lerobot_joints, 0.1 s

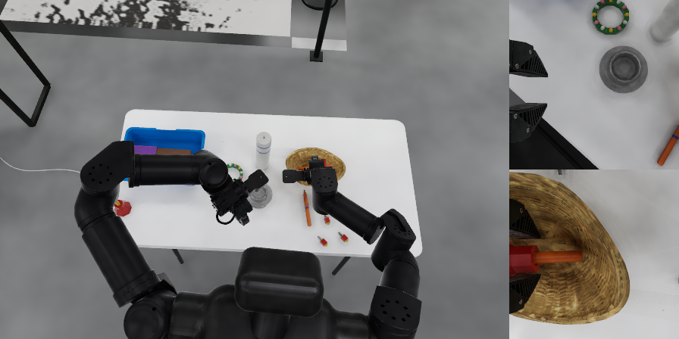R joints -53 -27 78 -74 28 45 48, 623 -167 33, 50 -10 -86, 86 16 49, 44. L joints 68 140 62 -117 143 54 51, 346 109 190, 12 2 -99, -73 -67 -10, 33. Camera -26 35 1298, 44 3 -90, 9 -100 1
{"right_j1.pos": -53.3, "right_j2.pos": -26.7, "right_j3.pos": 77.6, "right_j4.pos": -74.4, "right_j5.pos": 27.7, "right_j6.pos": 44.7, "right_j7.pos": 47.5, "right_grip.pos": 41, "left_j1.pos": 68.0, "left_j2.pos": 139.9, "left_j3.pos": 62.1, "left_j4.pos": -116.7, "left_j5.pos": 143.3, "left_j6.pos": 54.4, "left_j7.pos": 50.6, "left_grip.pos": 31}

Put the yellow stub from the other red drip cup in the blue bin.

{"right_j1.pos": -54.3, "right_j2.pos": -28.1, "right_j3.pos": 77.6, "right_j4.pos": -77.9, "right_j5.pos": 28.4, "right_j6.pos": 46.5, "right_j7.pos": 49.6, "right_grip.pos": 42, "left_j1.pos": 67.2, "left_j2.pos": 134.3, "left_j3.pos": 60.9, "left_j4.pos": -121.5, "left_j5.pos": 141.7, "left_j6.pos": 53.6, "left_j7.pos": 52.5, "left_grip.pos": 32}
